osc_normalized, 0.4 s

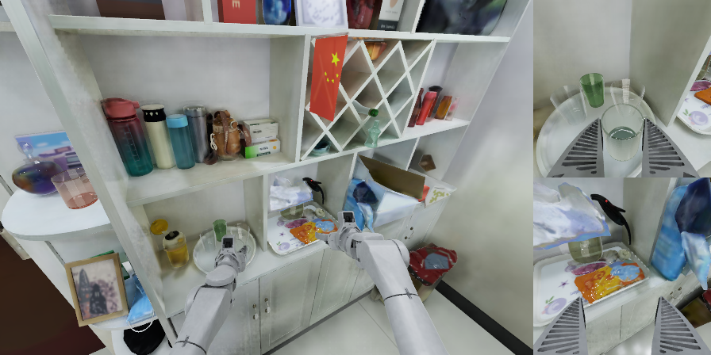R 522 -242 143, 77 -3 -64, -2 -100 2, 119. L 493 152 96, 84 3 -54, 4 -100 -1, 70. Base. Camera -104 27 788, 86 0 -51, 0 -100 0

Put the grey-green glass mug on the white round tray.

[0.000, 0.000, 0.000, 0.000, 0.000, 0.000, -0.99, 0.031, 0.002, -0.059, 0.004, -0.021, 0.001, -0.06, 0.000, 0.000, 0.000]
